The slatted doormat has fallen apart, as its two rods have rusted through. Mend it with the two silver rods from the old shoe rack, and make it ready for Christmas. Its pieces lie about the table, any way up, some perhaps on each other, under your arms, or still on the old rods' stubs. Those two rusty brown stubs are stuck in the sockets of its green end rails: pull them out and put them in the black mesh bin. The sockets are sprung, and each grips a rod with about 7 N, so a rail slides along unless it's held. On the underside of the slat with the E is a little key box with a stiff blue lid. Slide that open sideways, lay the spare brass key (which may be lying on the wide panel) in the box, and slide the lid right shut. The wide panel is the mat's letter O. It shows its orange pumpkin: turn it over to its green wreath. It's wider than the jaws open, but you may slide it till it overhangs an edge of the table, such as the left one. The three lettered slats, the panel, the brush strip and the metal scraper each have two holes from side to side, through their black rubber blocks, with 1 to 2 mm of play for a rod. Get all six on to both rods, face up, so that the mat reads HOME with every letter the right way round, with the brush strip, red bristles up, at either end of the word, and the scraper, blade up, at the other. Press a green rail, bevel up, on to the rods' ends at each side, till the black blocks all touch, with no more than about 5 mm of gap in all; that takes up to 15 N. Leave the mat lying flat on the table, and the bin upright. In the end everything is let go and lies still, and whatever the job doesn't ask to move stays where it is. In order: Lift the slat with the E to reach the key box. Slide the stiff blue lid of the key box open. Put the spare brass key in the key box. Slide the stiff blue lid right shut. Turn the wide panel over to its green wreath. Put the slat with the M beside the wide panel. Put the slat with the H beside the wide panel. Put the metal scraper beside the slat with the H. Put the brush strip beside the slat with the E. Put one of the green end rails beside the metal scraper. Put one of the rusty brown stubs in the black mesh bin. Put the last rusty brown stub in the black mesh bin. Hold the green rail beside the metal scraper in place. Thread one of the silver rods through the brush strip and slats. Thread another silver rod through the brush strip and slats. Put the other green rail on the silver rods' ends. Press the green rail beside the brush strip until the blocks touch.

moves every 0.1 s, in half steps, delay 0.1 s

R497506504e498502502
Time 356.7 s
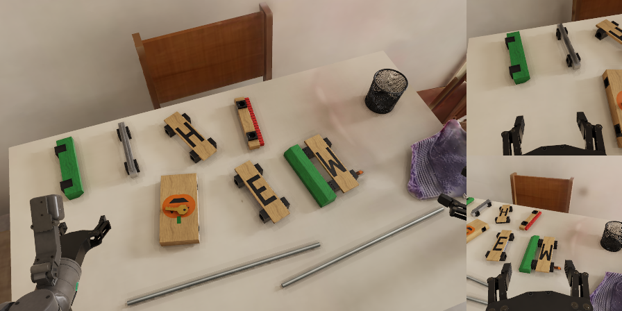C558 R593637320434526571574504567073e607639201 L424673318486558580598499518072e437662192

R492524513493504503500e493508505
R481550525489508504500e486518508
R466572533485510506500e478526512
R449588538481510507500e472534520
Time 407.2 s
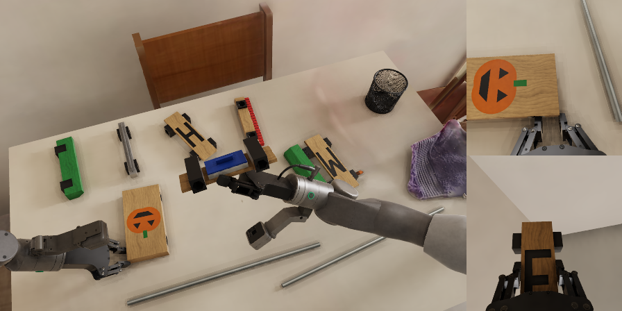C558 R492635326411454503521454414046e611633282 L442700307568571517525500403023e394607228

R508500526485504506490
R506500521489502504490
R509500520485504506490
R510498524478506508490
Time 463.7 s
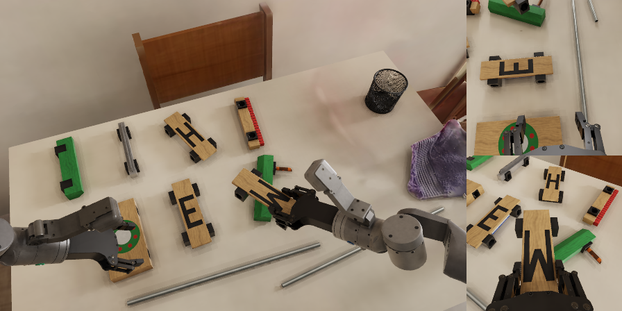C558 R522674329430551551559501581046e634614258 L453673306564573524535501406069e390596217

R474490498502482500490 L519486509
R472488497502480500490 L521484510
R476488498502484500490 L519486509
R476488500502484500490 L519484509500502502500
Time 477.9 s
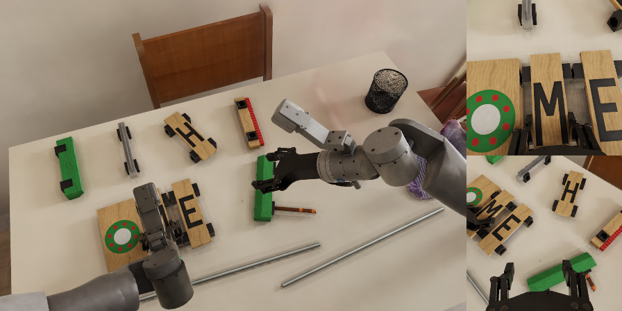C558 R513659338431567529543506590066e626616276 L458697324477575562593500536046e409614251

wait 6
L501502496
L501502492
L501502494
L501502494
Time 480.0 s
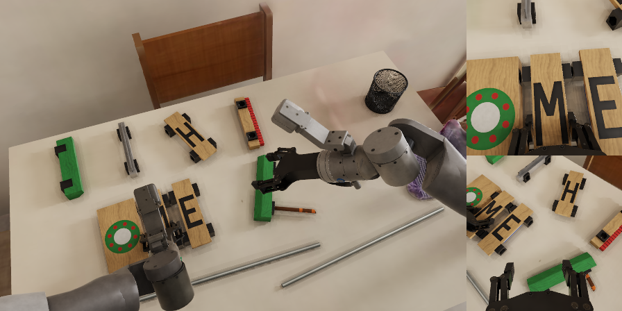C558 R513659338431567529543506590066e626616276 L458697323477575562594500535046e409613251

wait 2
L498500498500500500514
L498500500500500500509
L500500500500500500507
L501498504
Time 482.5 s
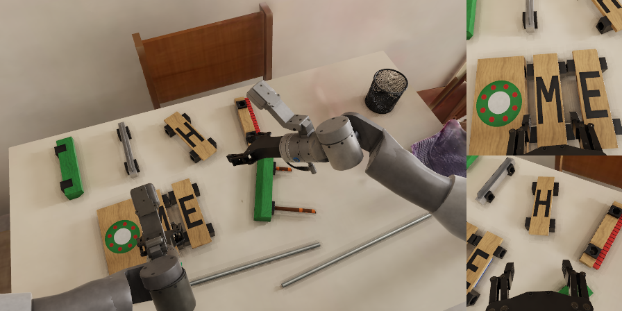C558 R500673362437567540563514576066e608627289 L460686318477575562594500535054e407605251

R410550562499514484500e384502563
R418534553503512482500e389490554
R433520545507510483500e405482543
R452510532509506485500e426482528
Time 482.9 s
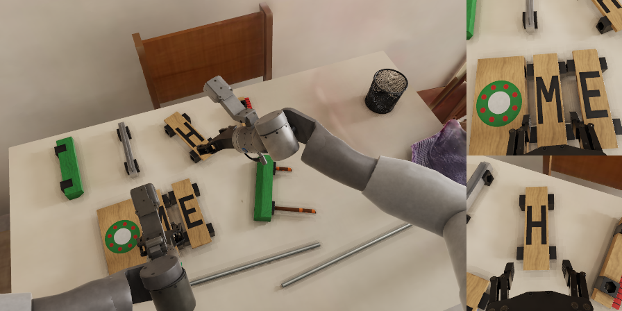C558 R484682374450573546573506568066e586628300 L460686318477575562594500535054e407605251

R470502519506504491500e455486517
R486500508e481494507
R497500504
hold
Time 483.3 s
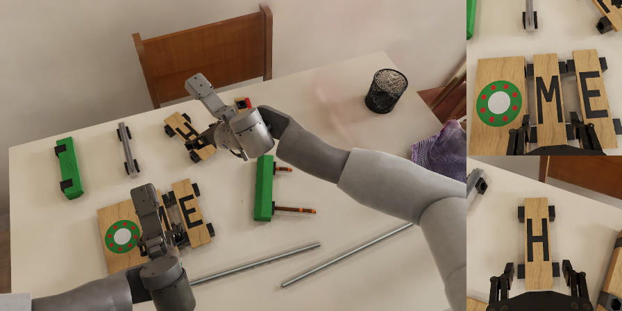C558 R478683377455574550575500566066e577626304 L460686318477575562594500535054e407605251

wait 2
R495512503
R493522507
R491524507
R493522507
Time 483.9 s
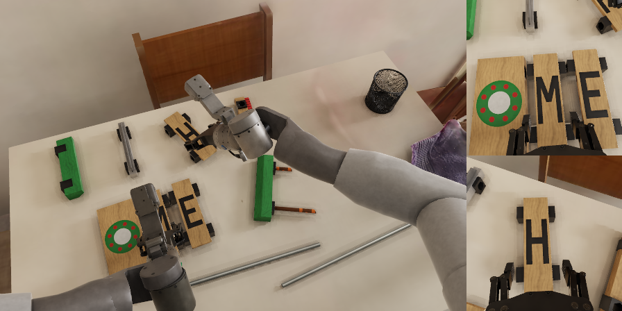C558 R478686379455574550575500566066e576626304 L460686318477575562594500535054e407605251

R493520505
R495512503
R495512503
R495514503
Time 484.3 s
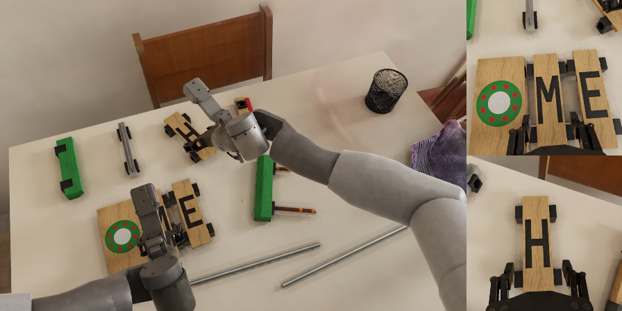C558 R477689380455574550575500566066e573627304 L460686318477575562594500535054e407605251

R495514503
R495514503
R495514503
R495512503
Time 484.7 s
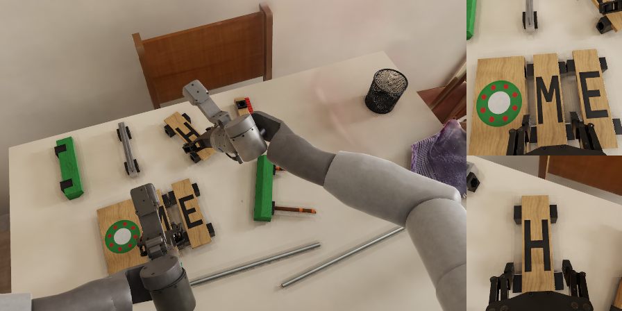C558 R476692381455574550575500566066e572627304 L460686318477575562594500535054e407605251

R496510501
R496508501
R496506501
R496506501
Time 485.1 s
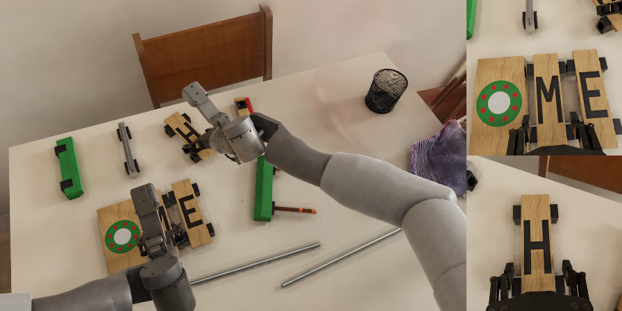C558 R475694381455574550575500566066e570628304 L460686318477575562594500535054e407605251

R496506501
R496508501
R495508503
R497508504
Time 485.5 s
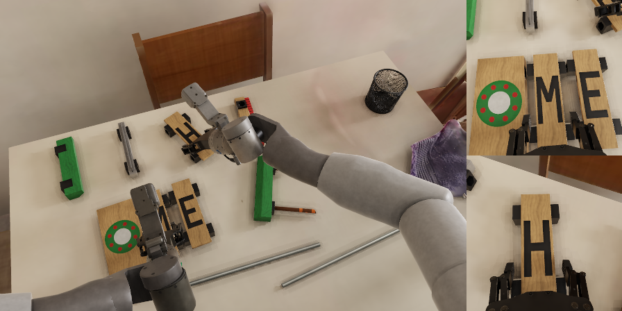C558 R475695382455574550575500566066e569628304 L460686318477575562594500535054e407605251

R497508504
R496508501
R496508501
R496506501
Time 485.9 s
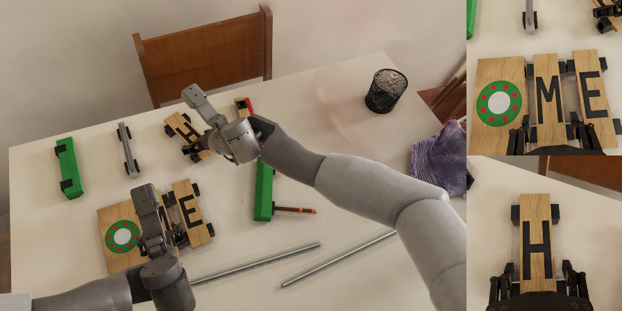C558 R474697383455574550575500566066e568628304 L460686318477575562594500535054e407605251

hold
hold
hold
hold
R498500500500500500460
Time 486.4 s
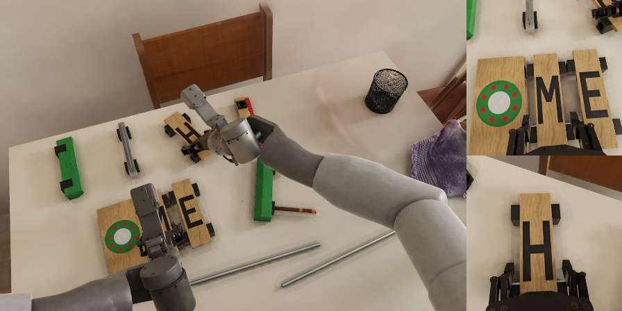C558 R474697383455574550575500566066e567628303 L460686318477575562594500535054e407605251

R500500500500500500460
R500500500500500500460
R500500500500500500460
R500500500500500500460
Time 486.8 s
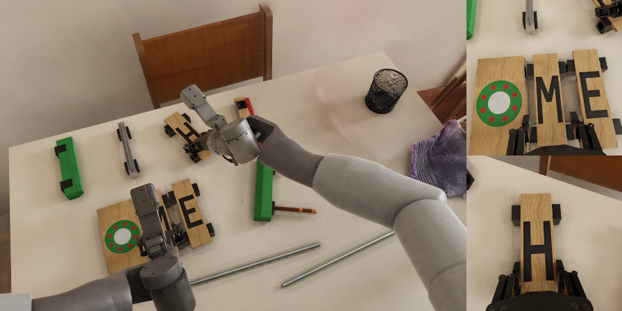C558 R474697383455574550575500566046e567628303 L460686318477575562594500535054e407605251

R500500500500500500460
hold
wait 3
R500488500 L498496502502506502515
R500476500 L497490504504512503515
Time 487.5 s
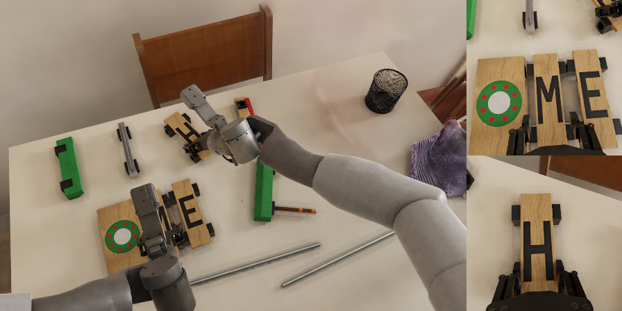C558 R474697383456574550575500566046e567628304 L460686318477575562594500535057e407605251

R500466502 L493488505506512503509
R498464502 L491488505506512503500e492466497
R498478502 L496494501502508502500e499464506
R496478497502494500490 L493492503501506504500
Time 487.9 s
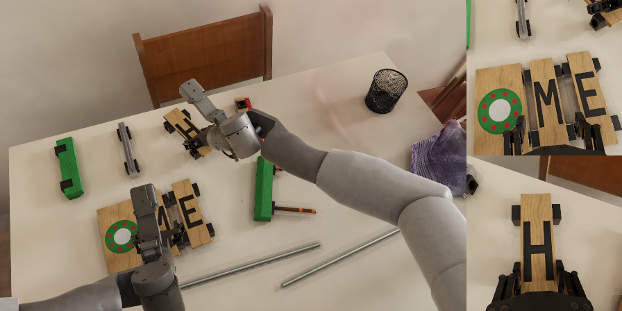C558 R474692383456574550575500566046e569627304 L459684318481573566596501527068e405601249

R495474491502490500490 L497492504504510503500
R493468491504490501490 L495490503504512503500
R493470491504490501490 L493492503504510503500
R495474491502490500490 L495492503504510503500e497474495
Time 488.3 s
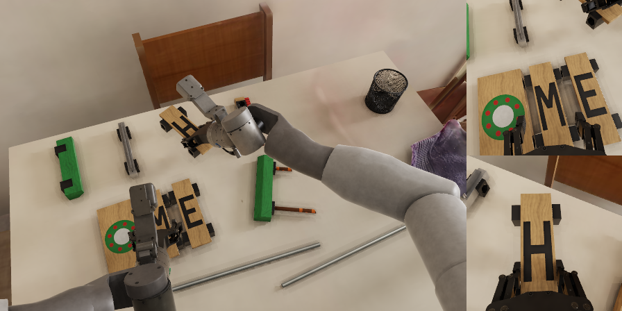C558 R473687381453574548571499571046e571625305 L458682319484571569598503520068e404597248

R494480487504484501490 L493490503504512503500e493470493
R489484480508478499490 L491484507505516505500
R490488478508478499490 L489484504505516505500
R488486476506476499490 L489486504505516505500
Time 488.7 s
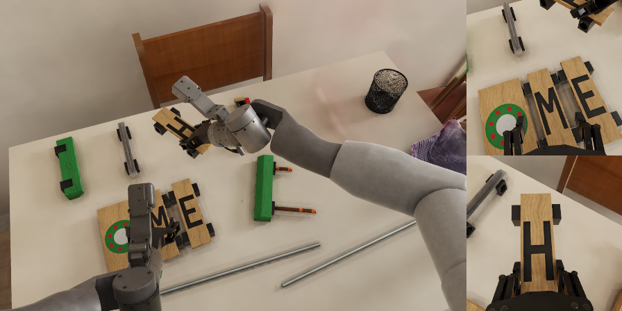C558 R471684377447572544561496579046e574622306 L458680320490568573599505510068e402593246

R490486478506476499490 L491486505505518505500
R489486480508478501490 L491486503506516503500
R490486478508478501490 L489484504506516503500
R490486476506476499490 L489486504505516505500e478504462
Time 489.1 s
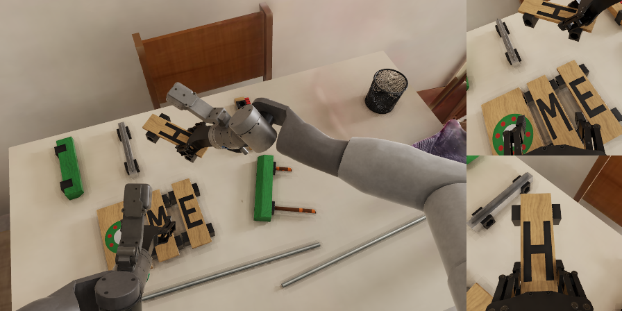C558 R469682372439570538546492588046e577619307 L456677321498564576600507497068e399590240

R490486478506476499490 L489486504507516505500e479510460
R490486478508476499490 L493488503506516503500
R490486478508476499490 L491488503504516503500
R490486478506478499490 L489484504505516505500
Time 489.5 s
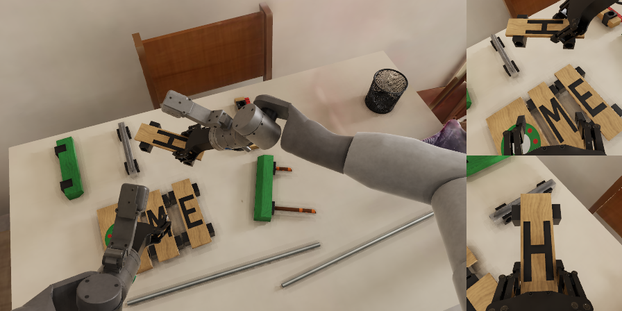C558 R467679367434569530529487595046e579616308 L455674322506561579598511485068e395590233

R490486478506478501490 L487484504505516505500e484508461
R488486476508476501490 L489486504505516505500e483512458
R490488478508476499490 L489488504506514503500
R490486478506476499490 L489486504506514503500
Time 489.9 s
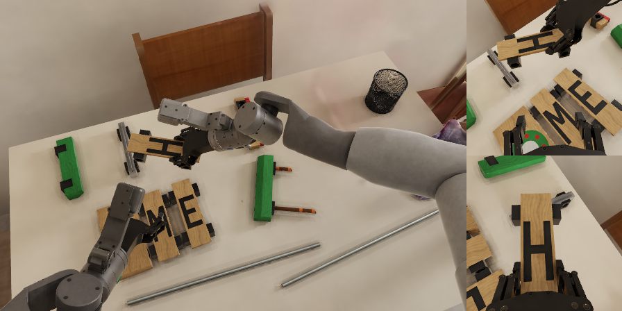C558 R464677362429567521512482598046e579613309 L454670323514558580595515472068e392590226

R489486480506478499490 L487486506505516505500
R489486480508478499490 L487486506505516505500
R488486478508476501490 L485486506505514505500e490512466
R487486480506476501490 L485486506505514505500e492516464
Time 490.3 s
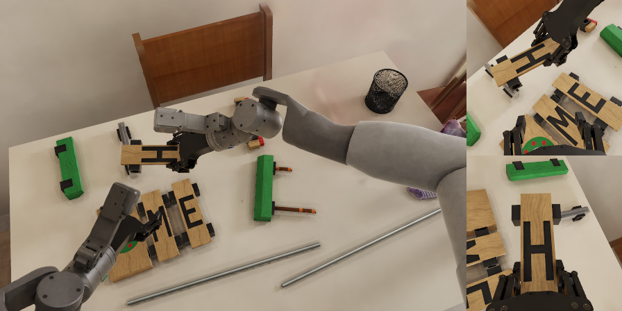C558 R462675357427567512495477597046e578610310 L453667324522555580590520461068e391589221

R489488480506478499490 L487486506506514503500
R487488480508478499490 L489486506506516503500
R488486478506476499490 L486484508507516505500
R488486478506478501490 L485486507507514505500
